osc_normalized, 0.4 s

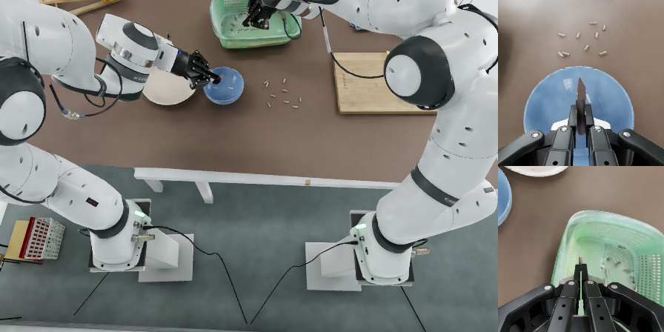R 608 37 129, 11 54 -83, 91 28 30, 4. L 417 126 87, 7 -76 -65, -100 -9 1, 11. Camera -199 -11 923, 37 2 -93, 5 -100 0

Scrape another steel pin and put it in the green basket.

[0.268, 0.014, -0.071, -0.037, -0.093, 0.065, 1.00, 0.000, 0.000, 0.000, 0.000, 0.000, 0.000, 1.00]
